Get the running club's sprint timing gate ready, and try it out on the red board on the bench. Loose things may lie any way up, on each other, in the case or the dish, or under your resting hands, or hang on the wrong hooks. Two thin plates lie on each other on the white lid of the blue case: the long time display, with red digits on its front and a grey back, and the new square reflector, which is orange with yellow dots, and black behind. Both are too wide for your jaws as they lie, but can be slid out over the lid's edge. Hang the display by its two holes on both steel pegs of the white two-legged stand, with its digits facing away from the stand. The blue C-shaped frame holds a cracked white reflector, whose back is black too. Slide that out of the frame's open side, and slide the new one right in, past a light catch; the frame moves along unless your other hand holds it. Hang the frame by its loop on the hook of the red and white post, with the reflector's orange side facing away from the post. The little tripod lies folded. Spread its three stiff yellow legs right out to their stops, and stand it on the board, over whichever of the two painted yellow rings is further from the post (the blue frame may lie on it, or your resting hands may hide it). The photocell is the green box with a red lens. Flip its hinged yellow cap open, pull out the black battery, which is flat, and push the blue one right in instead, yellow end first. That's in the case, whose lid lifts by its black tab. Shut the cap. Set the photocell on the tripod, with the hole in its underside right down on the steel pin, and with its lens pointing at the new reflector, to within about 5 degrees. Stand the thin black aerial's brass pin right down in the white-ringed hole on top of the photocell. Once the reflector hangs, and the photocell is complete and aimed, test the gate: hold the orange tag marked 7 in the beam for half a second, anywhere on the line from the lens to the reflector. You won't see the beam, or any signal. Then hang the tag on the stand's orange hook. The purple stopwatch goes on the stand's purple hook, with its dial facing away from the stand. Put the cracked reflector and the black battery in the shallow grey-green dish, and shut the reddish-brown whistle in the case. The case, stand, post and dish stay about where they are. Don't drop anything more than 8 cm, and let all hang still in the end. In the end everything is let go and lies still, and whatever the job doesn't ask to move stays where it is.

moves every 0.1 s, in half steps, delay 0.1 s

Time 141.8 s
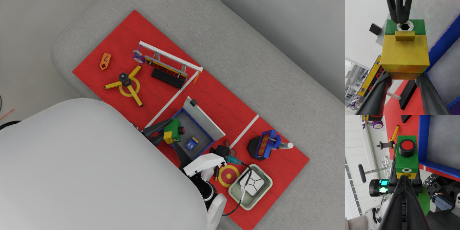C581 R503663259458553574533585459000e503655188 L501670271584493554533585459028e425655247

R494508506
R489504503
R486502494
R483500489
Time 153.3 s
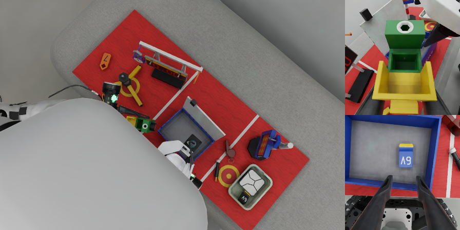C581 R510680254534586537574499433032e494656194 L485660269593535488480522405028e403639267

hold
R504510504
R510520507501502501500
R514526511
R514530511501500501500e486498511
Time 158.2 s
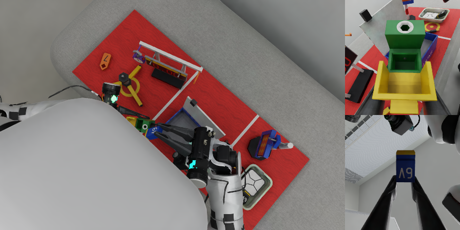C581 R492629263410475535479453414019e527646204 L485660269593535488480522405028e403639267

R470514504522482436490
R470518504523486438490
R472520506523488438490
R470526507524490439490
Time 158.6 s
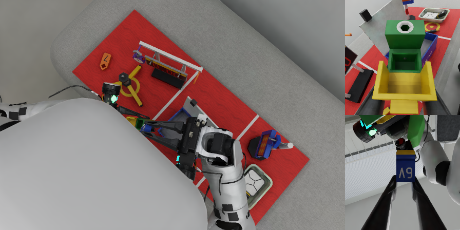C581 R485633264404517524473479406019e529641211 L485660269593535488480522405028e403639267

R470530510527492439490
R472530508526494444490
R474530508527496448490
R483522506519496465490
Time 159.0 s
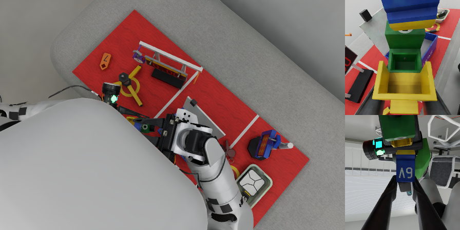C581 R480640266419552527475511404019e528639217 L485660269593535488480522405028e403639267

R489512503510498479490e513480510
R496506501504500490490e517482506
hold
hold
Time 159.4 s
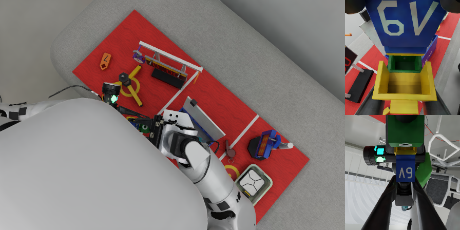C581 R478642267427561530478521405019e529637219 L485660269593535488480522405028e403639267

hold
R500504500
R500506500499498499490
R500508500
R500506500e517482503
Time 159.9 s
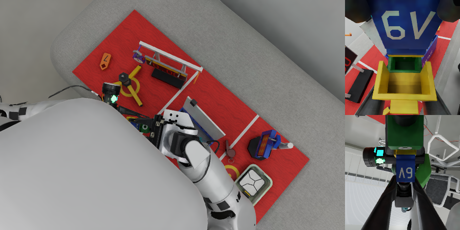C581 R478643267427561530479520404019e529637219 L485660269593535488480522405028e403639267

R500506500501500499490e520476503
R506508503
R501506501500498497490
R501506501
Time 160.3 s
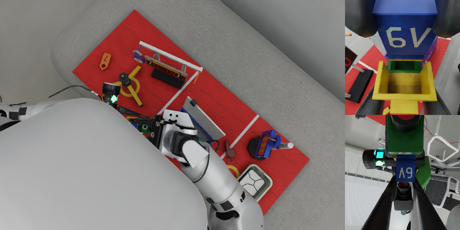C581 R478644267427562529479521404019e531634219 L485660269593535488480522405028e403639267

Re513480504
R499504501e516476504
R504506501
R503506503
